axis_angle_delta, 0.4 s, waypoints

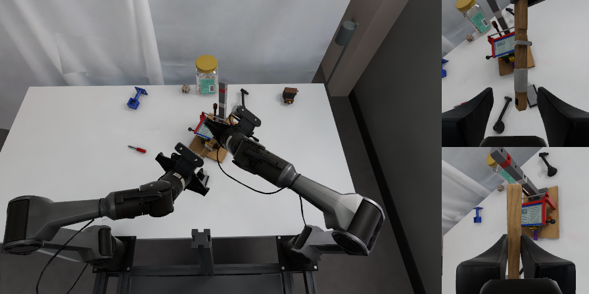R 299 -52 286, 72 26 -65, -27 -76 -59, 14. L 201 39 251, 69 -21 -69, -53 -80 -29, 56. Camera -142 -38 951, 50 -1 -87, -1 -100 1

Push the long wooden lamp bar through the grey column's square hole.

right position: 0.0 0.0 0.0; rotation: 0.06 0.71 -0.70 0.1; gripper: 0.0
left position: 2.5 -1.9 -2.5; rotation: -0.36 -0.89 -0.26 1.5; gripper: 5.6
